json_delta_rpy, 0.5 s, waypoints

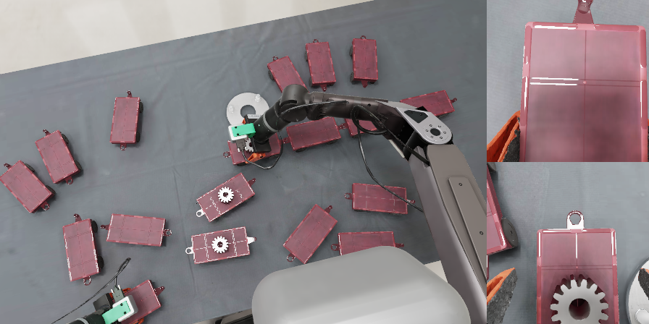R 507 -6 82, 1 50 -87, 100 -3 -1, 91. L 170 393 35, 11 -47 -87, -97 -26 2, 75. Camera 214 82 923, 28 -8 -96, -26 -97 0

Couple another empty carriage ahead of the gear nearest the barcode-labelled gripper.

{"right": {"position": {"x": -1.5, "y": 1.1, "z": -38.1}, "rotation": {"roll": 0.0, "pitch": 0.1, "yaw": 0.3}, "grip": 0.91}, "left": {"position": {"x": 90.2, "y": -53.2, "z": 67.6}, "rotation": {"roll": -0.4, "pitch": -1.4, "yaw": -3.3}, "grip": 0.62}}
